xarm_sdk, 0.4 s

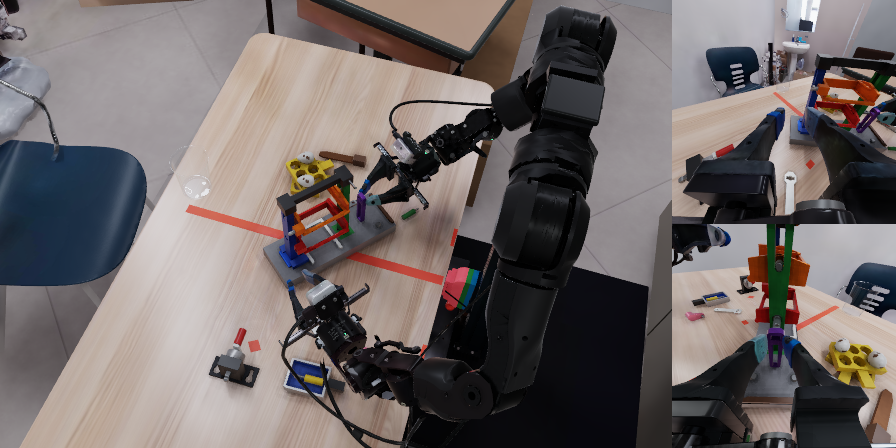R 265 -78 98, 64 75 -16, 77 -64 6, 19. L 312 167 168, 79 -61 -3, -61 -79 8, 23. Camera 99 646 1151, 16 -52 -84, -95 -30 0
right.set_servo_cartesian([265.4, -77.7, 98.2, 158.8, -79.8, 71.0])
right.set_gripper_position(175)
left.set_servo_cartesian([311.9, 166.6, 168.3, 111.5, -85.3, 30.8])
left.set_gripper_position(212)

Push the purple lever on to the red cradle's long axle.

right.set_servo_cartesian([270.7, -73.9, 98.2, 160.1, -80.0, 70.2])
right.set_gripper_position(0)
left.set_servo_cartesian([311.9, 166.3, 168.3, 111.2, -85.3, 31.0])
left.set_gripper_position(210)
